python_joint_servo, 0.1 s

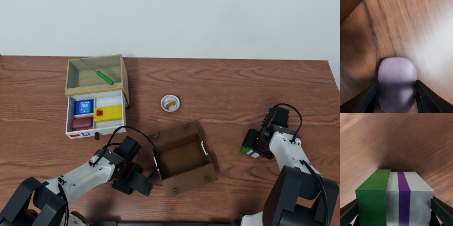R joints -17 94 53 -36 -1 10, 305 -346 53, 23 -5 -97, -46 -89 -6, 64. L joints -32 87 37 -38 15 82, 167 104 17, -10 -22 -97, -92 38 1, 44. Camera 18 -35 879, 46 1 -89, 2 -100 -1
right.servo_j([-0.303, 1.644, 0.927, -0.621, -0.026, 0.171])
right.gripper.move(0.064)
left.servo_j([-0.553, 1.520, 0.651, -0.666, 0.262, 1.427])
left.gripper.move(0.044)

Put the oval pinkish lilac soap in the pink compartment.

right.servo_j([-0.303, 1.644, 0.927, -0.621, -0.026, 0.174])
right.gripper.move(0.023)
left.gripper.move(0.000)
